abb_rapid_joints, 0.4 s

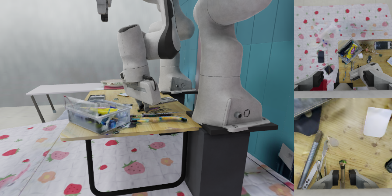R joints 51 24 7 -145 11 160 70, 205 103 14, -18 -7 -98, 39 -92 0, 21. L joints 0 -39 1 -160 0 121 45, 325 250 302, 0 -1 -100, 0 -100 1, 78. Camera 297 720 198, -16 -96 -23, -99 17 0
T_ROB_R: MoveAbsJ [51.5,23.8,7.3,-145.4,10.9,159.6,69.8], vmax, fine, tool0;
T_ROB_R: g_MoveTo 20.5;
T_ROB_L: MoveAbsJ [-0.1,-39.0,0.8,-159.8,-0.3,120.6,45.3], vmax, fine, tool0;
T_ROB_L: g_MoveTo 78.0;

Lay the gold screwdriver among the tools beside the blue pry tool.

T_ROB_R: MoveAbsJ [51.6,23.5,7.4,-145.5,11.2,159.6,69.9], vmax, fine, tool0;
T_ROB_R: g_MoveTo 21.7;
